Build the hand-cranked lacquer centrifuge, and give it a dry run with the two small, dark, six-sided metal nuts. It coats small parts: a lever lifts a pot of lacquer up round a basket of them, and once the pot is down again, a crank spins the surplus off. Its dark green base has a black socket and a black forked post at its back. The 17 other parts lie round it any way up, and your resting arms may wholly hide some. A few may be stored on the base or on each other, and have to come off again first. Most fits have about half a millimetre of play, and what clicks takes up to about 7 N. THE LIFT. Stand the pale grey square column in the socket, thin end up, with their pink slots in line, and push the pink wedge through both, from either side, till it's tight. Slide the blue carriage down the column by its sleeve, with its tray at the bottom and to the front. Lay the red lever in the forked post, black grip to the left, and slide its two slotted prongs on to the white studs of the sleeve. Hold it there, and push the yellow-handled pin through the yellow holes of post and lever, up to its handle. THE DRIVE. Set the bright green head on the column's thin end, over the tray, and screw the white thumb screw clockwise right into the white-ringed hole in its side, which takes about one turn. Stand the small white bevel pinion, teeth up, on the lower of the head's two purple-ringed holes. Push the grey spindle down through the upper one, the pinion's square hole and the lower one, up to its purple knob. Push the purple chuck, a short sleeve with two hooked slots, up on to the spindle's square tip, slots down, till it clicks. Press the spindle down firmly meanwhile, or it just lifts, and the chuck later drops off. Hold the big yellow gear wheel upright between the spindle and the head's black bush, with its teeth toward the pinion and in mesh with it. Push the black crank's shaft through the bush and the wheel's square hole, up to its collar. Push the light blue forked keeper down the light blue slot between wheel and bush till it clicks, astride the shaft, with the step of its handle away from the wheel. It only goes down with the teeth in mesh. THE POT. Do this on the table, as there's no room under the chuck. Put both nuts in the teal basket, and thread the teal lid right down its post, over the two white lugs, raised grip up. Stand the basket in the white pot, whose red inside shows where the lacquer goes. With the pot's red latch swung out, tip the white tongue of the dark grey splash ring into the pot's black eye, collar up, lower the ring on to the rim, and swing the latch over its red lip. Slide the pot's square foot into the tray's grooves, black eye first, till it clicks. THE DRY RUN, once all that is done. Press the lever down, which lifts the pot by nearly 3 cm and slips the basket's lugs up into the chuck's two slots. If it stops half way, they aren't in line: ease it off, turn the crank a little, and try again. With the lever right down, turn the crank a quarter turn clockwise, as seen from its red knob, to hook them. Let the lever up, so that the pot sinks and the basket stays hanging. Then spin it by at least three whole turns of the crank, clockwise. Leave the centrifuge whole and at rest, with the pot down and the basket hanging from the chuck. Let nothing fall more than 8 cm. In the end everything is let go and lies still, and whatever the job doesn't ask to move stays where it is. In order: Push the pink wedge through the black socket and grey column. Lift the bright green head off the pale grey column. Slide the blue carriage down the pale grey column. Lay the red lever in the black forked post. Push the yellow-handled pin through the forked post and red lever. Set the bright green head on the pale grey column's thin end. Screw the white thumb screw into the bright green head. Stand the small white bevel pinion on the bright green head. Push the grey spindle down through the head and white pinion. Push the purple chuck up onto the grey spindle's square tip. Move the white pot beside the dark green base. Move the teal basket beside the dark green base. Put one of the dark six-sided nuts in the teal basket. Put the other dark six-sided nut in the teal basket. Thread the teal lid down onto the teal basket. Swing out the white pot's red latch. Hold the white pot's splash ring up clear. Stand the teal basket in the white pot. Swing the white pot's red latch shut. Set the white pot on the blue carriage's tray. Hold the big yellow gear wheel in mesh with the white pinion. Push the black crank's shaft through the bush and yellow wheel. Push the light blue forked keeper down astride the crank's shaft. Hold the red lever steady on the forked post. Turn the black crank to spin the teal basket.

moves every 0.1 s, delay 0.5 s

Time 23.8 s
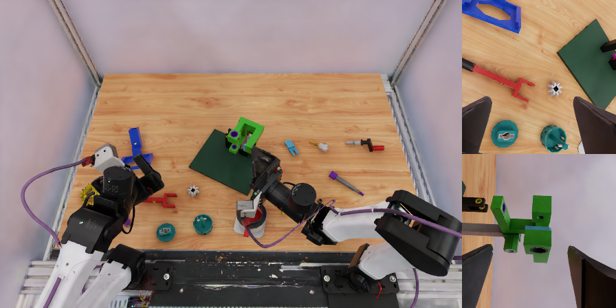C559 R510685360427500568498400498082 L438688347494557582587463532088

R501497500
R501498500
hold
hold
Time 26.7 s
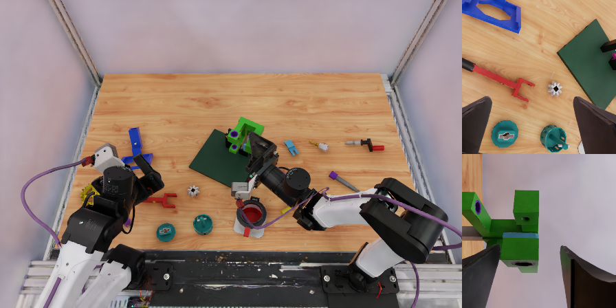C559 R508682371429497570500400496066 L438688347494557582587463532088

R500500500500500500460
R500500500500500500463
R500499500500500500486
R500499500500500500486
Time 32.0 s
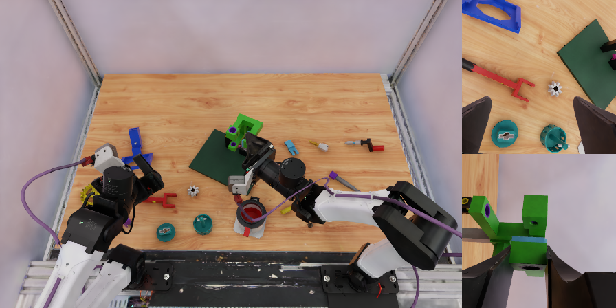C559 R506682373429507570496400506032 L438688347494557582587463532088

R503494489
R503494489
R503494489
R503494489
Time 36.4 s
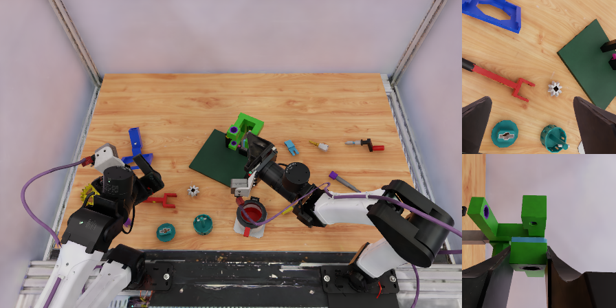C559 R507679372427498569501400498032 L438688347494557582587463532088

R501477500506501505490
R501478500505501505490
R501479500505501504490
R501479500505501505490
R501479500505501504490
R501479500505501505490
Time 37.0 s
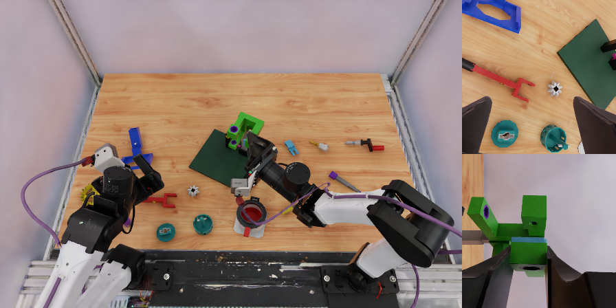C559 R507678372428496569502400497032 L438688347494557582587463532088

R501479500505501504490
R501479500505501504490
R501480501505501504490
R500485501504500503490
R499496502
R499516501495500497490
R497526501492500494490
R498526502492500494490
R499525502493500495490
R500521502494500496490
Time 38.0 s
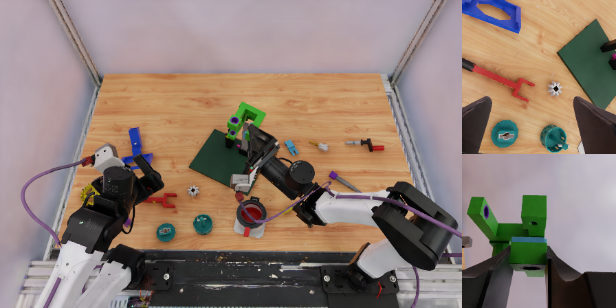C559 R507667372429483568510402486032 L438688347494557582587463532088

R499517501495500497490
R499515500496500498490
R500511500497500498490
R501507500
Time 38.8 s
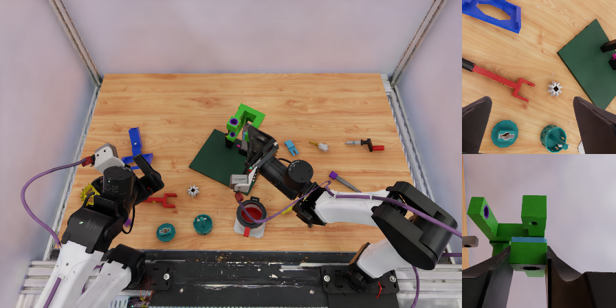C559 R507673372428491569505400492032 L438688347494557582587463532088

R500497499
R500497499
R500495500
R500493500
R500489500
R500486499
R500485500
R500484500
R500485501
R499485501
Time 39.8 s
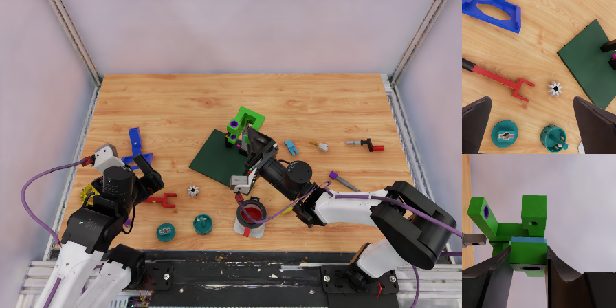C559 R507674372428492569504400493032 L438688347494557582587463532088

R499485500
R499484500502500503490
R499484501502500503490
R499486501502500502490
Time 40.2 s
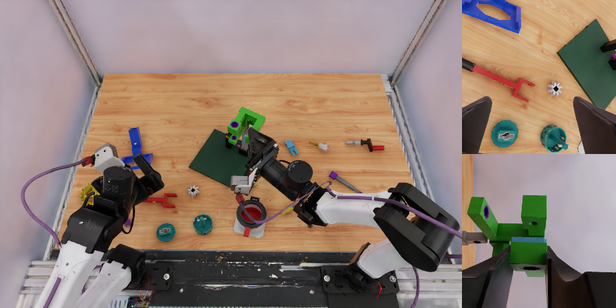C559 R507674372428494569503400494032 L438688347494557582587463532088

R499492501
hold
R500503500
R499503500
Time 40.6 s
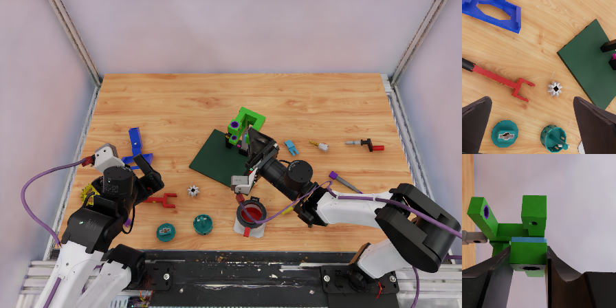C559 R507672372428493569503400494032 L438688347494557582587463532088

R499502500
hold
hold
hold
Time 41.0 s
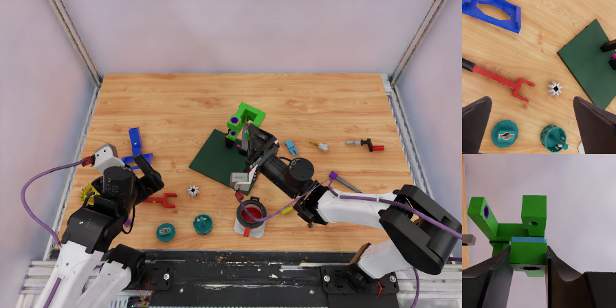C559 R507670372428491569505400492032 L438688347494557582587463532088

R500498500
R500495500
R500492500499500500490
R500488500498500500490
R501487499498500499490
R501489499497500499490
R501495499
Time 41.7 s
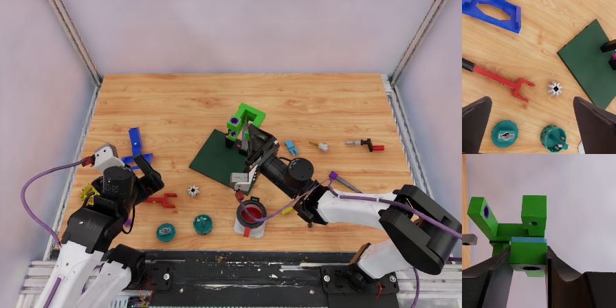C559 R507670372428493569504400493032 L438688347494557582587463532088

R500501500497500499490
R500504500
R500502500
hold
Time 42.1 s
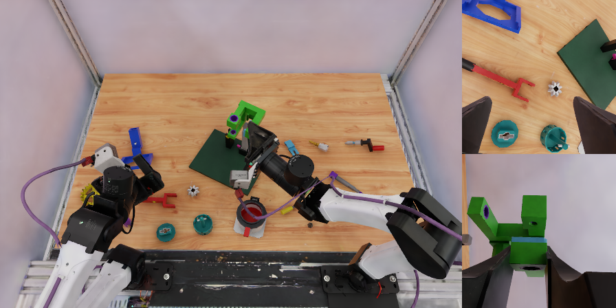C559 R507666372428493569504400494032 L438688347494557582587463532088

hold
hold
R500498500
R500498500
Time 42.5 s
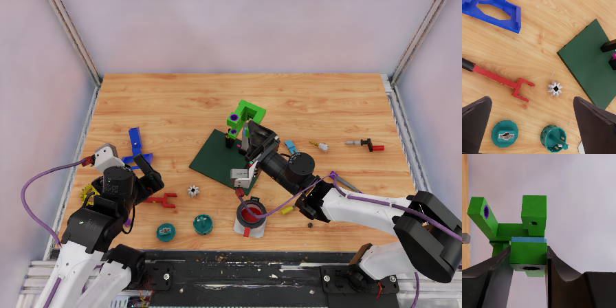C559 R507667372428495569502400496032 L438688347494557582587463532088

R500497500
R500498500
R500498500
hold
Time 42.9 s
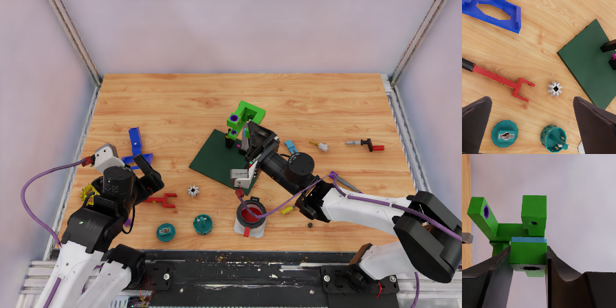C559 R507667372428496569502400497032 L438688347494557582587463532088

hold
R500489500499500502490
R500479501497501504490
R506477511492504513490
R512481521486507521490
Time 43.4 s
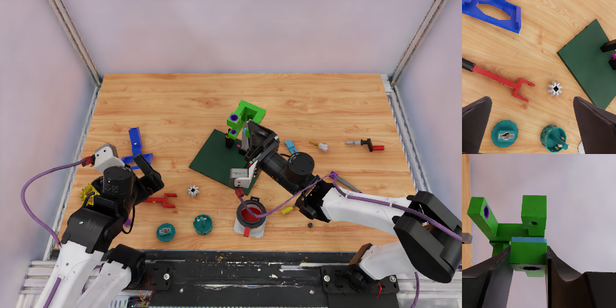C559 R507667372428496570503400497032 L438688347494557582587463532088

R514497532477508530490
R515509540471508535490
R514523549466507538490
R512532552464505540490
R513540555463504540490
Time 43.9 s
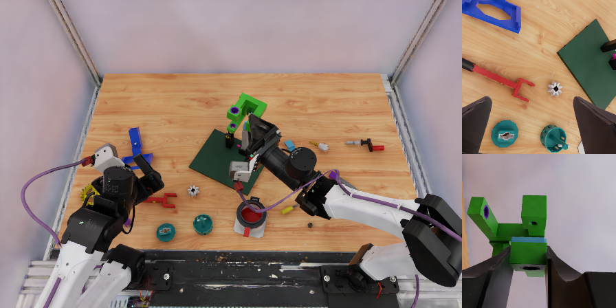C559 R508658374430490571514401499032 L438688347494557582587463532088

R513545555463503540490
R514551553463502540490
R514555550463501540490
R516559546463501540490
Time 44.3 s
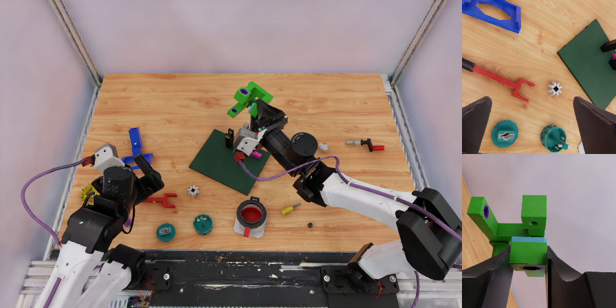C559 R513659387441489580546414522032 L438688347494557582587463532088

R517560544463502541490
R521560541464503542490
R524560539464504543490
R526559534466505541490
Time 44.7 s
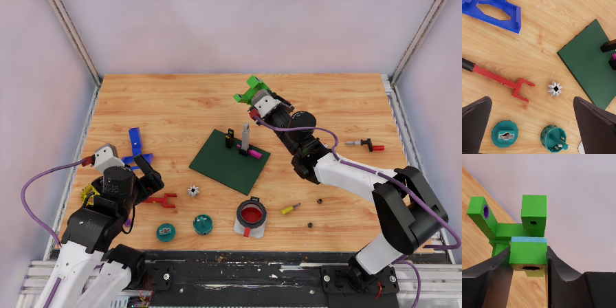C559 R521670405453496588576448538032 L438688347494557582587463532088

R528558530468505540490
R525554524473505535490
R523552519477505532490
R513551511483503522490
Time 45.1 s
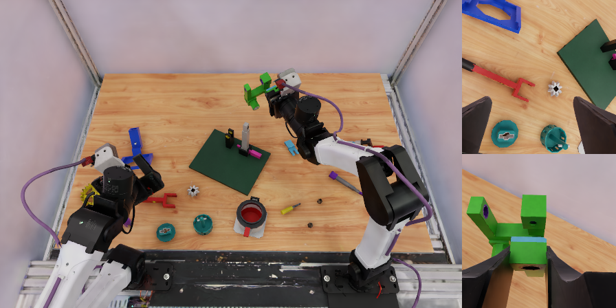C559 R530684420460507591591494540032 L438688347494557582587463532088

R506550505488500515490
R498542500493498509490
R497534499496497506490
R495522497499497504490
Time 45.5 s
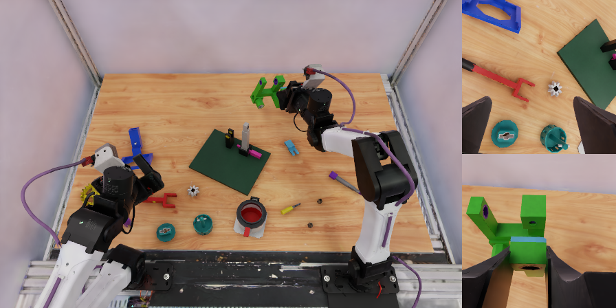C559 R541698430466517593590534526032 L438688347494557582587463532088

R496515497499497503490
R497512496499497502490
R497513496498497502490
R497514495498497501490
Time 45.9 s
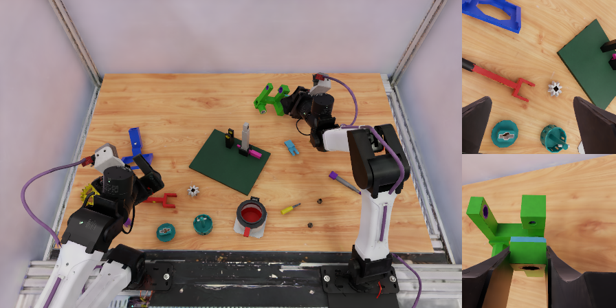C559 R544711432467523592586546519032 L438688347494557582587463532088

R498515495498498501490
R499514495498498501490
R500514495497499501490
R500511496
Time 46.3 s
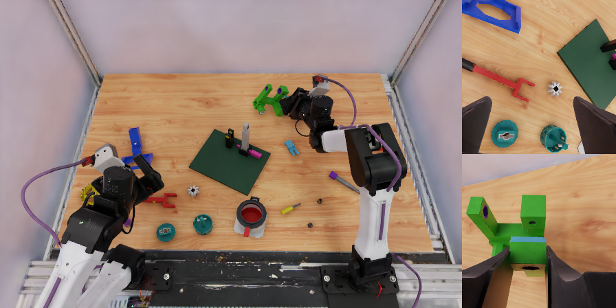C559 R543710432467521592586547520032 L438688347494557582587463532088

R501506497
R502503499
R502501499
hold
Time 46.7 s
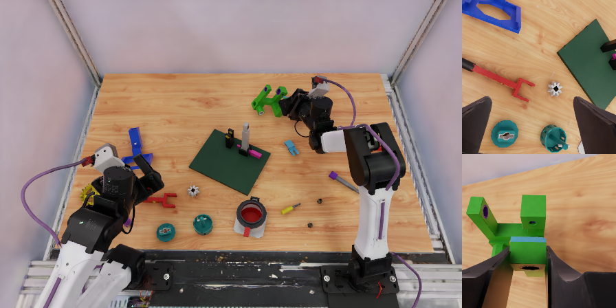C559 R542712432465521591585548522032 L438688347494557582587463532088

hold
hold
hold
R499502500
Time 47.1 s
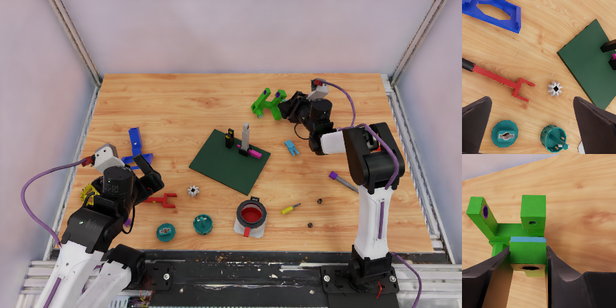C559 R543714431464523591585549521032 L438688347494557582587463532088

R497505500
R496507499
R497510499
R498513499
R499513500
R499508501
R499504501
hold
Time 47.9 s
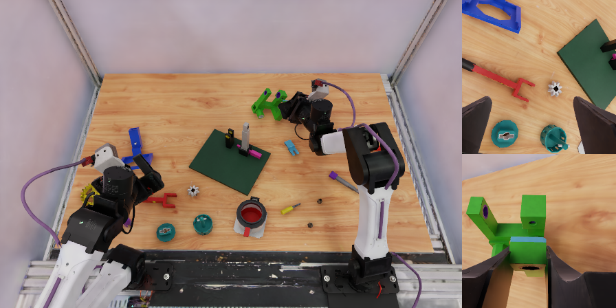C559 R543715431465523591585549521032 L438688347494557582587463532088

hold
R498502500
R498502500
R499502500
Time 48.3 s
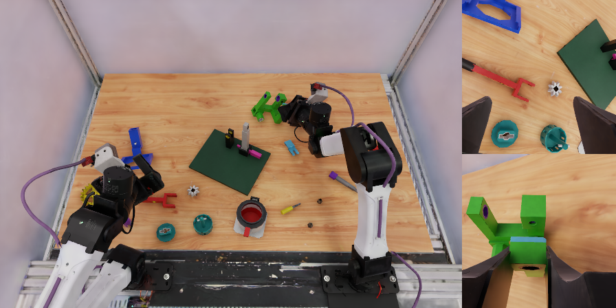C559 R543718430465523591585549521032 L438688347494557582587463532088

R499502500
hold
hold
hold
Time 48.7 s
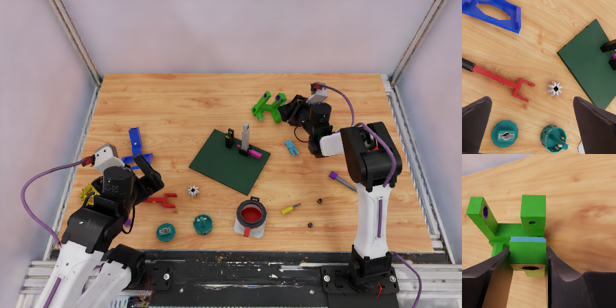C559 R543718430465523591585549521032 L438688347494557582587463532088

R499500500500500500516
R499500500500500500516
R499500500500499500514
R500505499
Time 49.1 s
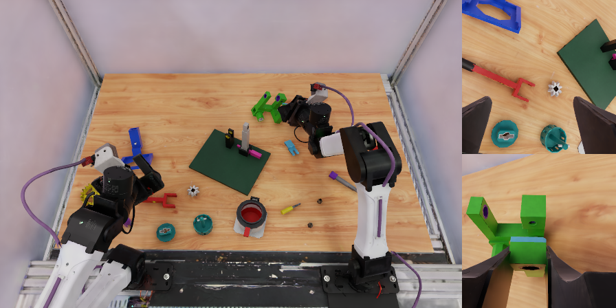C559 R543718430465523591585549521032 L438688347494557582587463532088

R500507498497499498500
R500508498497499498500
R500507498497500498500
R500507498497500499500
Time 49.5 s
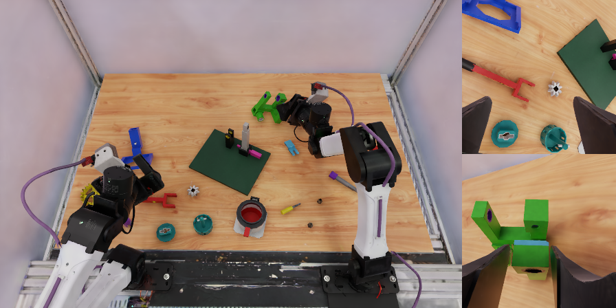C559 R543716431465520591584549522046 L438688347494557582587463532088

R500506498
R500504499
hold
hold
hold
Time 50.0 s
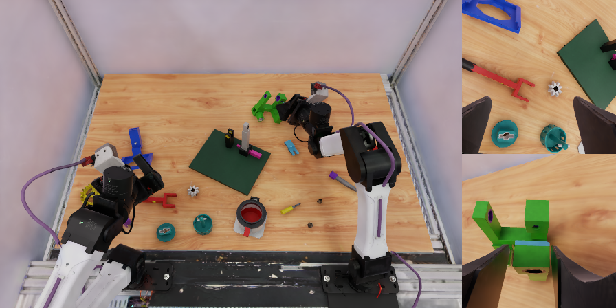C559 R543717431465521591584549521046 L438688347494557582587463532088

hold
hold
R506498492500499499500 L501495508499502502494
R513496483499499499500 L501491515498503504494
